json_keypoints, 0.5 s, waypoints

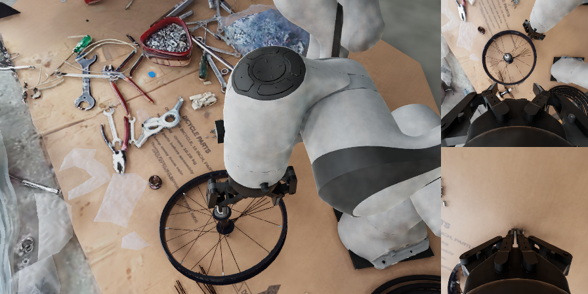R 235 28 20, -1 0 -100, -84 55 0, 6. L 328 231 299, -2 -2 -100, -100 -2 2, 85. Camera 418 468 861, -9 -54 -84, -99 15 0
{"right": {"points": [235.8, 27.6, 140.4, 245.8, 20.6, 20.3, 224.4, 34.6, 20.5]}, "left": {"points": [330.3, 232.7, 418.5, 275.6, 229.7, 299.6, 380.5, 231.5, 297.6]}}

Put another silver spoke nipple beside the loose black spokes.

{"right": {"points": [234.9, 27.0, 145.9, 252.0, 15.5, 25.9, 217.9, 38.0, 25.9]}}
